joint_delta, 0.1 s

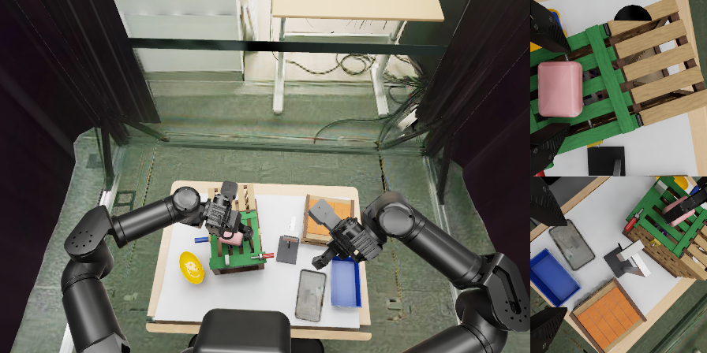R joints -84 -67 73 -119 -142 82 -50, 352 -215 307, 14 15 -98, 74 -67 0, 108. L joints -81 38 -95 -92 155 42 72, 426 90 164, 0 0 -100, -20 -98 0, 98. Camera 65 -44 1292, 47 2 -88, 4 -100 0

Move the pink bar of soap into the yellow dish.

R499500501500500500500500 L500499500502501501500457
